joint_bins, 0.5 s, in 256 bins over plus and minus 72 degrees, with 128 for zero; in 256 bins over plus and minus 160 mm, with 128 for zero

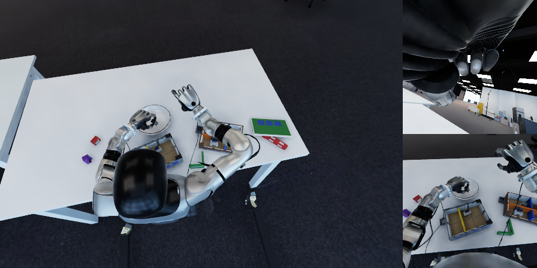R joints -82 -74 94 -10 -7 15 -37, 397 -97 231, 75 37 -55, -39 -41 -82, 28, tips -12 -76 134, -12 -117 132, 0 -81 80, 14 -82 76, 29 -85 72. L joints -33 24 -21 26 43 -23 -11, 395 37 65, 21 -52 -83, 78 -42 46, 17, tips -5 78 131, -9 108 131, 0 80 79, 14 84 74, 31 84 74. Camera -142 -125 831, 50 -6 -87, -14 -99 0

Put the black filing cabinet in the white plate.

128 128 128 128 128 128 128 86 128 128 128 128 128 128 128 128 128 128 128 128 128 128 128 124 125 126 140 135 131 139 0 128 128 128 128 128 128 128 128 128 128 128 128 128 128 128
